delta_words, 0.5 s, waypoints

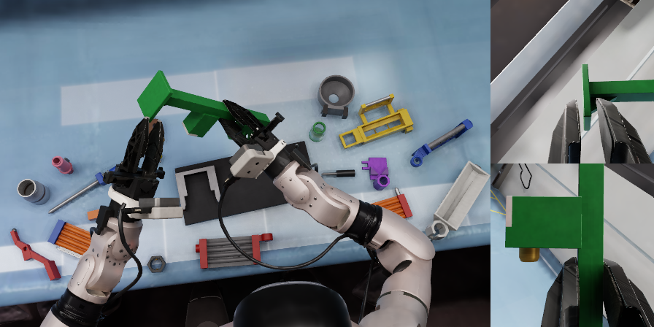R -32 706 291, -70 -16 70, 62 -63 47, 16. L -130 620 229, 31 -43 85, 67 73 12, 15. Camera 952, 0 96 28, 100 0 0

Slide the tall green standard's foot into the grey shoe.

R left 1 down 5 near 24 tipaway 7 cw 1 tipright 15 close 16 L left 5 down 61 near 30 tipnear 13 cw 4 tipright 1 close 1
